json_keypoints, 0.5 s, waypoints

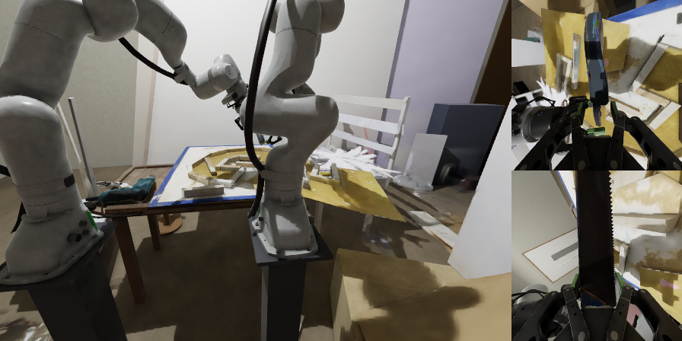R 482 -300 175, -6 88 -47, -37 -46 -81, 73. L 432 -290 212, -8 -43 -90, 1 90 -43, 57. Camera -579 -153 414, 93 -12 -36, -13 -99 0
{"right": {"points": [489.3, -405.7, 231.7, 499.3, -278.8, 212.6, 465.3, -321.6, 137.3]}, "left": {"points": [442.0, -239.1, 320.0, 432.9, -255.6, 195.4, 432.0, -325.2, 228.5]}}

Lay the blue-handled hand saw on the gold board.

{"right": {"points": [489.4, -405.7, 232.1, 492.0, -288.4, 196.0, 473.1, -312.3, 154.1]}, "left": {"points": [441.2, -245.0, 312.9, 436.9, -260.2, 188.0, 435.0, -329.6, 219.9]}}
